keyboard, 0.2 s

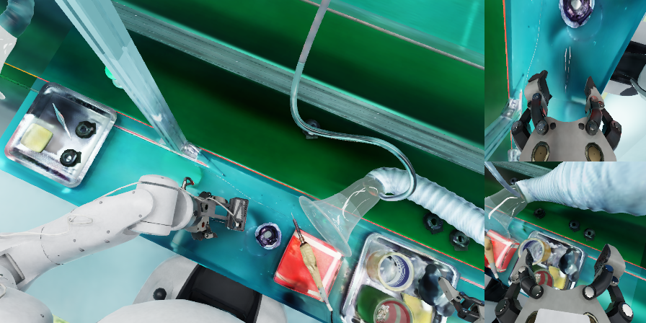R 476 734 -81, 0 61 79, 100 2 -2, 121. L -65 838 43, 40 92 -5, -15 1 -99, 67. Camera 907, 0 98 22, 100 0 0

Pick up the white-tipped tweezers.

L> a12 f15 w3 e2 j2
